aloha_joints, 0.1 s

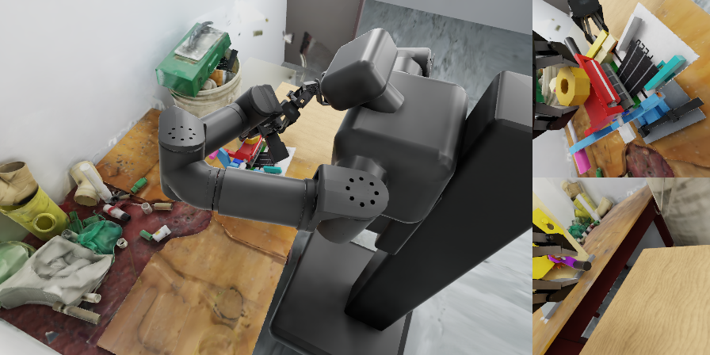R joints 11 -53 8 -90 -165 34 -37, 374 -277 82, 41 70 -59, -78 -6 -62, 33. L joints -103 19 -111 -118 -38 -11 -61, 362 -84 249, 43 -27 -86, 55 84 1, 52. Camera -1 540 1028, 25 -52 -82, -90 -44 0
[-1.803, 0.335, -1.932, -2.067, -0.669, -0.198, -1.070, 0.49, 0.196, -0.924, 0.144, -1.572, -2.888, 0.599, -0.652, 0.31]

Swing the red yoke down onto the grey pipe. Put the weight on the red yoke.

[-1.870, 0.355, -1.944, -1.999, -0.823, -0.491, -0.765, 0.43, 0.196, -0.924, 0.144, -1.572, -2.888, 0.599, -0.652, 0.31]
